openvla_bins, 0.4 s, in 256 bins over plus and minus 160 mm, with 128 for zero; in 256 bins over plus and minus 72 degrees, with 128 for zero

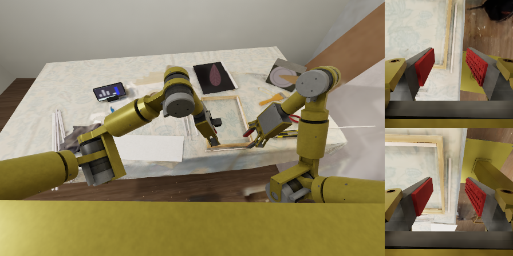R 245 55 685, -30 54 79, 9 84 -54, 49. L 97 41 654, 39 46 80, 15 82 -55, 47. Base. Head 0 55. Camera 683, -1 -55 -84

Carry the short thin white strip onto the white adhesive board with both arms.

129 129 128 128 128 128 154 147 133 135 128 133 132 152 128 128 128 128 128
